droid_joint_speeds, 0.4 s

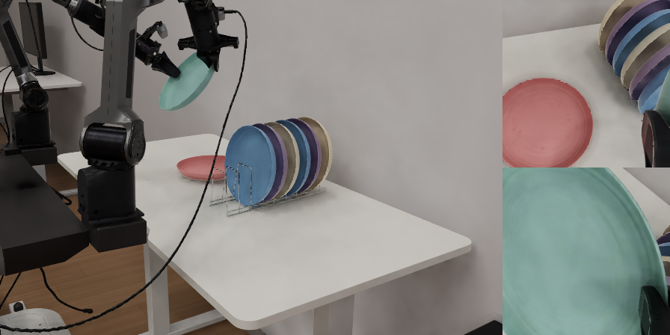R joints 40 102 -93 0 46 -7, 374 15 342, 43 40 -81, 71 -70 4, 4. L joints -5 75 -43 -67 27 65, 348 186 308, 64 -48 -59, -41 -87 27, 5. Camera -292 -1201 498, 51 81 -29, 84 -54 0

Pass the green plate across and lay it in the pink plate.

[-0.01, -0.15, 0.02, 0.01, 0.11, -0.02, 0.70, 0.00, 0.00, 0.00, 0.01, 0.00, -0.04, 1.00]
